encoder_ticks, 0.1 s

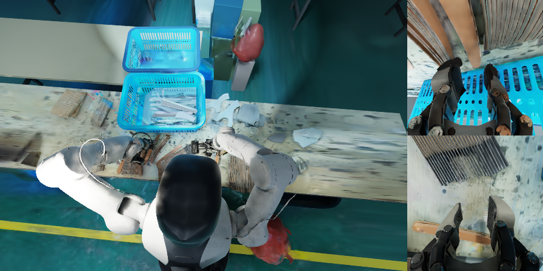R joints 64 -88 -70 -110 9 -33 -8, 354 -24 91, -3 50 -87, 99 13 4, 37. L joints 111 59 -81 -124 142 2 1, 387 303 45, 39 -17 -90, 41 91 0, 29. Camera 77 -45 1072, 35 2 -94, 8 -100 1
2772,1049,1249,797,2154,1671,1951,37,3308,2716,1122,635,3663,2071,2064,29

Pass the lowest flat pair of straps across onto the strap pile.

2769,1051,1250,796,2153,1673,1951,38,3312,2717,1117,635,3648,2062,2065,29
